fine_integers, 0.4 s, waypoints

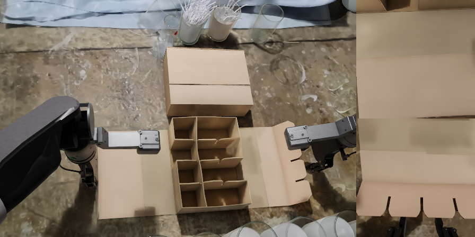R 398 -307 57, 0 10 -99, 100 -4 0, 43. L 425 206 16, 0 -11 -99, -100 4 -1, 45. Camera 163 192 859, 40 -21 -89, -14 -97 17
39825,-30720,5656,-22151,-21224,-1072,4264,42478,20593,1623,21267,-22109,1233,4533

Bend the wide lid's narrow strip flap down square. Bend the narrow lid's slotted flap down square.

39950,-28167,6806,-22094,-21246,-1159,4250,42230,20563,1313,21216,-22122,1173,4432
